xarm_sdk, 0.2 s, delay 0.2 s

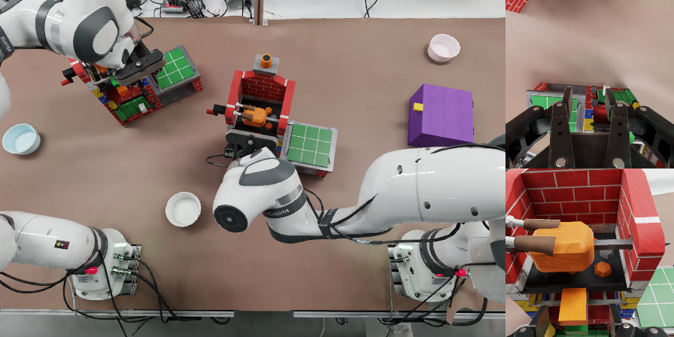R 286 25 263, 74 -15 -65, -19 -98 1, 67. L 444 337 321, 0 0 -100, -56 83 0, 41. Camera -68 31 1063, 32 0 -95, 1 -100 0
right.set_servo_cartesian([285.9, 24.8, 262.6, 179.3, -49.4, -10.4])
right.set_gripper_position(649)
left.set_servo_cartesian([444.2, 337.1, 321.2, 179.8, 0.1, -146.2])
left.set_gripper_position(395)

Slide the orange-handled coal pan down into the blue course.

right.set_servo_cartesian([293.8, 28.9, 260.6, 180.6, -50.1, -12.2])
right.set_gripper_position(646)
left.set_servo_cartesian([444.3, 336.9, 321.2, 179.9, 0.0, -146.2])
left.set_gripper_position(396)
